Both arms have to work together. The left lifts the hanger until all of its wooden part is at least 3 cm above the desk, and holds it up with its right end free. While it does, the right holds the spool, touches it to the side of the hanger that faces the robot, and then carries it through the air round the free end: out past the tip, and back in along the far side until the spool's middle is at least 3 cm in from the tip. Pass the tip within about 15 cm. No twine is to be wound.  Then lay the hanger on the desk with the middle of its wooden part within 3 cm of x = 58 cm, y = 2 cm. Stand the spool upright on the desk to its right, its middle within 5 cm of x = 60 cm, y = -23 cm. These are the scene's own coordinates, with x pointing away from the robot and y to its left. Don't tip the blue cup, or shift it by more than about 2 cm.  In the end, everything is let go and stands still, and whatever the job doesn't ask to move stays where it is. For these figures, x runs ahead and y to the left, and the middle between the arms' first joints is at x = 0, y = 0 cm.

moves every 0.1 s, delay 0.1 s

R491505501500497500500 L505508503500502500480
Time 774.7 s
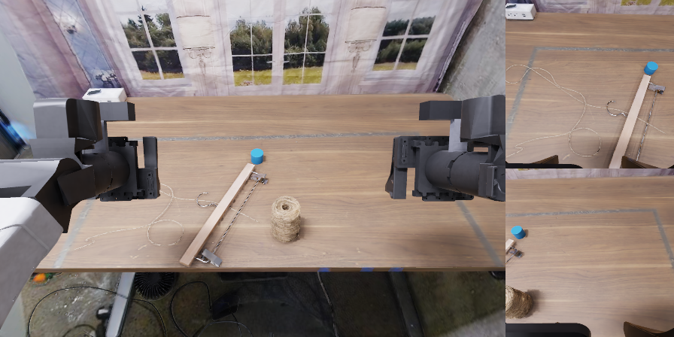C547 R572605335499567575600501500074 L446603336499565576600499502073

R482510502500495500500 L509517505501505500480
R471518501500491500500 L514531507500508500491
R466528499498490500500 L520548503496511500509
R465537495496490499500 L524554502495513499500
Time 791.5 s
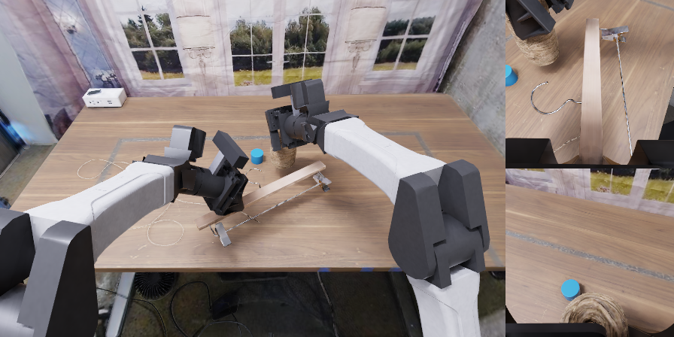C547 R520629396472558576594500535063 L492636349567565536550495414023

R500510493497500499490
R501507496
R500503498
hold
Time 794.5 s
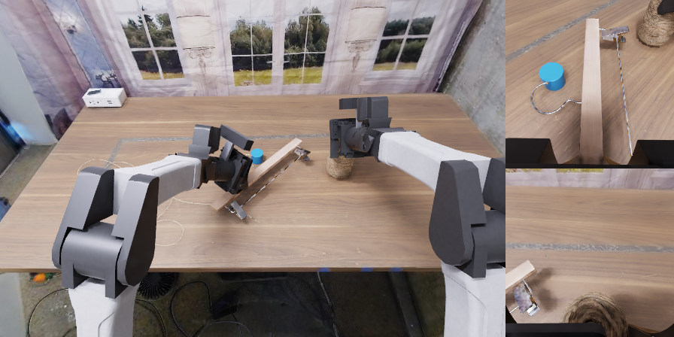C547 R563642400494561579600500507063 L493654378556564553572495431023

R507506503 L493518502499495502490
R507506502 L494513500499496501490
R505507501 L493511497498496501490
R503507501 L493512495497496502490
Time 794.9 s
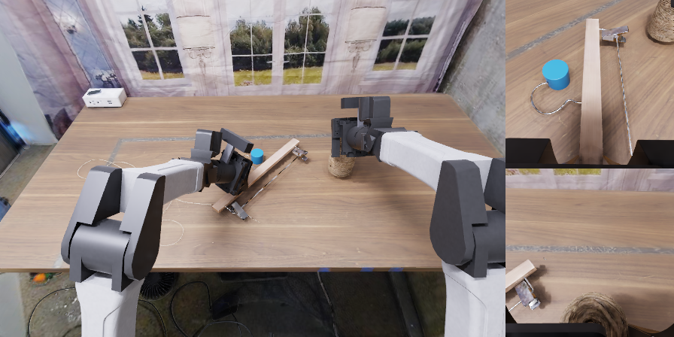C547 R565642401495560580600500506063 L493656381555563556573496432023

R500507500 L493513494496497502490
R499507500 L493513494496497502490
R499507500 L493512494496497502490
R499507500499500500514 L493512494497497502514
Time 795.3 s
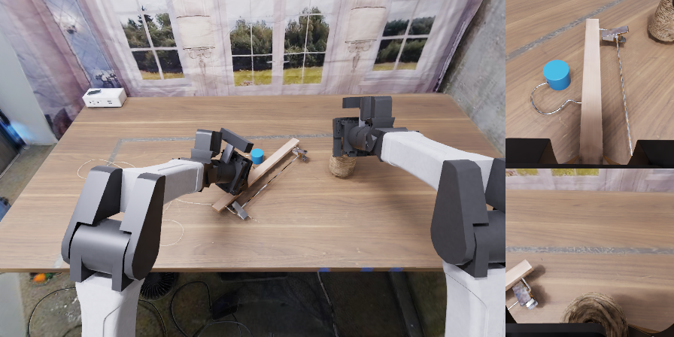C547 R565642401495560580600500506063 L493656381554563556574496432023

R499507500499500500505 L494510494497498502509
R499507500499500500511 L496507496498498501525
R499507499498500500505 L497503498499499501513
R500503495 L497498498500499500509
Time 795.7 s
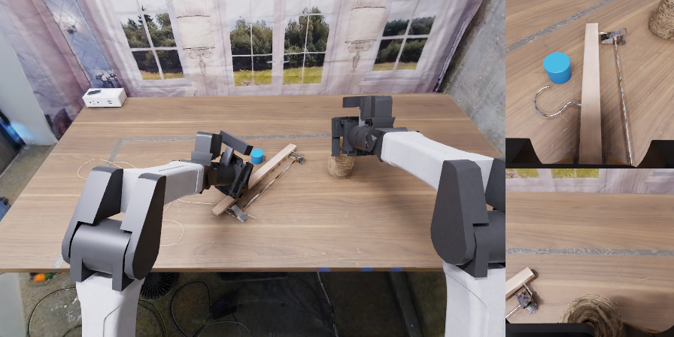C547 R565641401495559581600500506072 L492658379553565555575496434045

R500498493497500500500 L498492499
R500488487496500500500 L499481501503500500500
R500476483497500500500 L500468502505500499500
R500461480499500500500 L500456503507500499500
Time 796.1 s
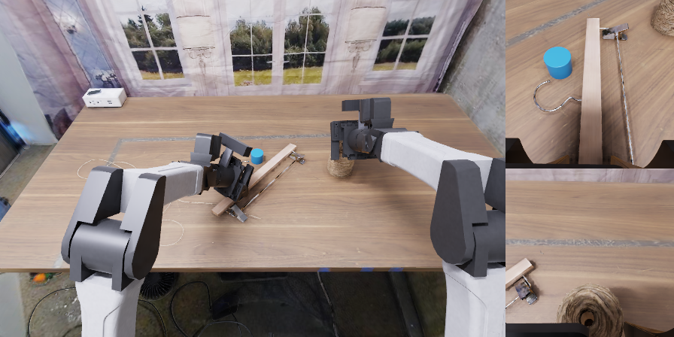C547 R565645398496564576600500506074 L491659379552566555575495434048

R500445479502500500500 L501443504510500498500
R500439481504500500500 L501439505511500498500
R500443484505500500500 L501444504510500498500
R500459489504500500500 L500460502507500498500
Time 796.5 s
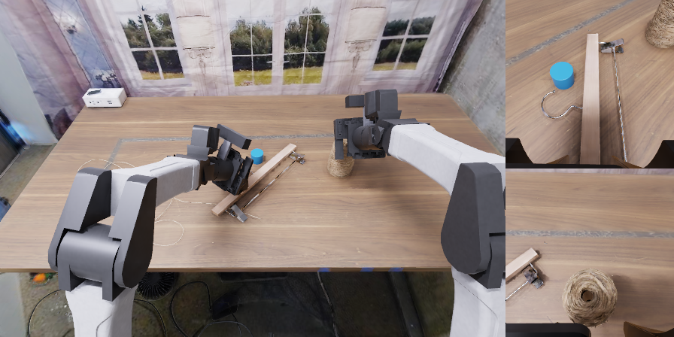C547 R566637392496568573600500506074 L491650379552563558575497434048

R500471494504500500500 L500472502506500499500
R499477496503500500500 L501477501504500499500
R499478496503500500500 L501477501504501499500
R499477497504500500500 L501477501504501499500
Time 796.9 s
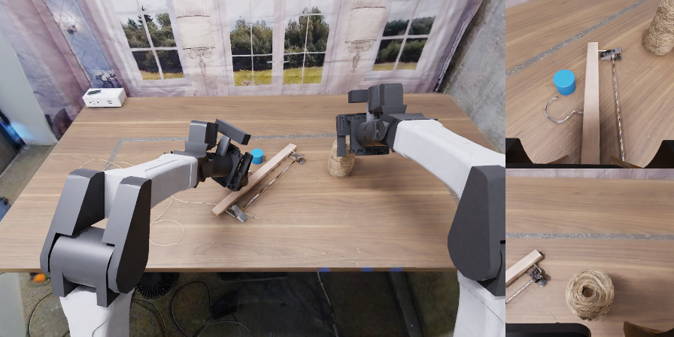C547 R566634390496568573600500506074 L491647379553562559576498434048

R499477498504500500500 L501477502505501499500
R499478498504500500500 L501478503505501499500
R500483499503500500500 L501483502504501499500
R500491500 L501492501
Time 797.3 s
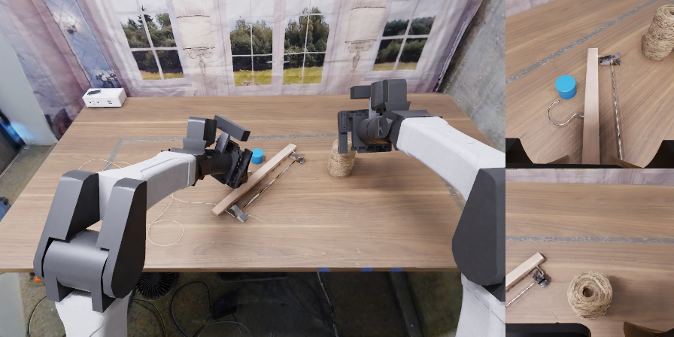C547 R566630390496566575600500506074 L491643379553560560576499434048

hold
R500502500
hold
hold
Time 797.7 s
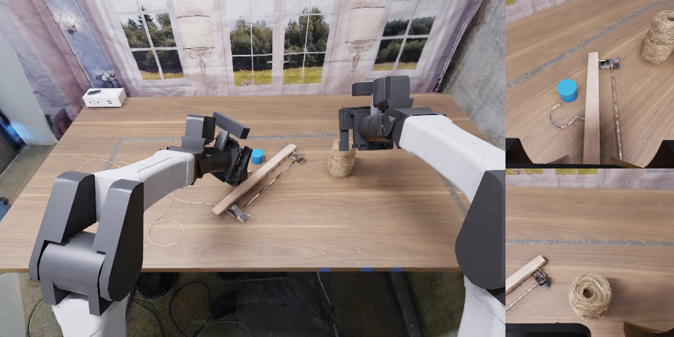C547 R566628390496565575600500506074 L491642379553559561576500434048

hold
hold
hold
hold
hold
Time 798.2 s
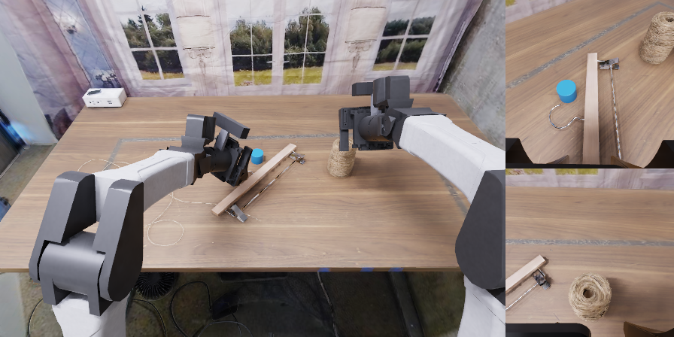C547 R566628390496565575600500506074 L491641379554558561575500434048

hold
hold
hold
hold
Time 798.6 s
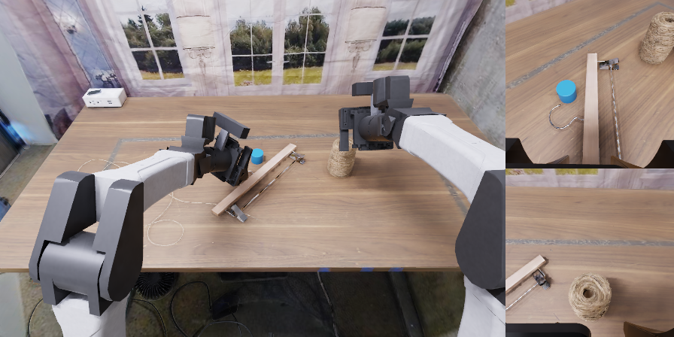C547 R566628390496565575600500506074 L491641379554558561575500434048

hold
hold
hold
hold
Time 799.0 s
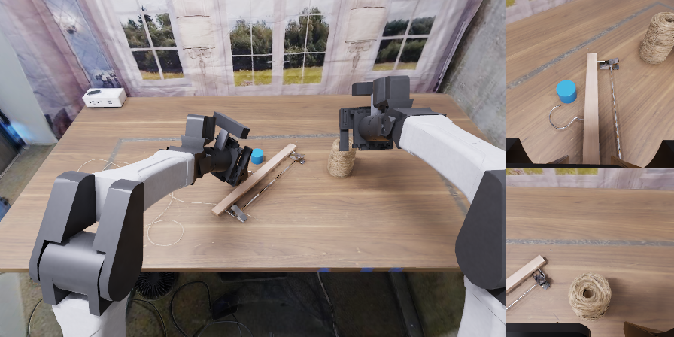C547 R566628390496565575600500506074 L491641379554558561575500434048

hold
hold
hold
